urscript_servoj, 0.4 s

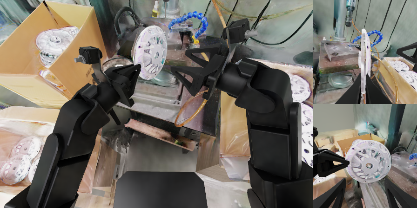R joints -9 11 11 -128 -42 23 56, 465 -35 441, 58 81 -13, 81 -58 -1, 63. L joints -3 -15 -16 131 32 0 -36, 474 77 410, 82 -57 -3, -55 -80 23, 6. Torso joints 33. Base. Camera 218 25 668, 51 0 -86, 1 -100 0
servoj([-0.1579, 0.1983, 0.1840, -2.2259, -0.7346, 0.4084, 0.9716]) # right
rq_move(93) # right
servoj([-0.0450, -0.2590, -0.2828, 2.2825, 0.5515, 0.0059, -0.6238]) # left
rq_move(240) # left
set_torso([0.033])
set_base([0.000, 0.000, 0.0000])

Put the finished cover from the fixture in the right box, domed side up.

rq_move(92) # right
servoj([-0.0697, -0.2232, -0.2698, 2.3020, 0.6185, 0.0426, -0.6394]) # left
rq_move(255) # left
set_base([0.000, 0.000, -0.0006])
